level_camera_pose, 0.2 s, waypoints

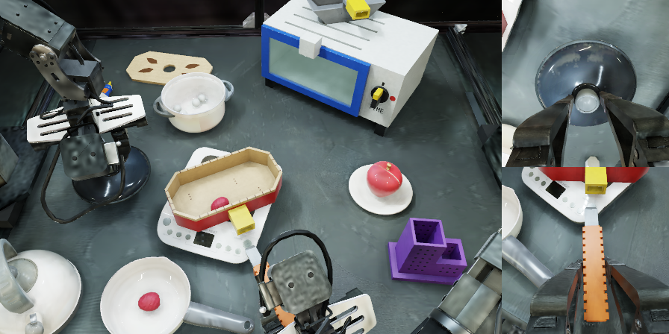R 19 515 207, -34 55 76, 90 -3 43, 21. L -229 487 409, -2 100 1, -95 -2 -32, 26. Camera 559, -2 77 63, 100 2 0
R505629302466555576590497543021 L443622352498600501405498468026

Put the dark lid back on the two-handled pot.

R504626303465555576590498543000 L448616361500600500409500458013
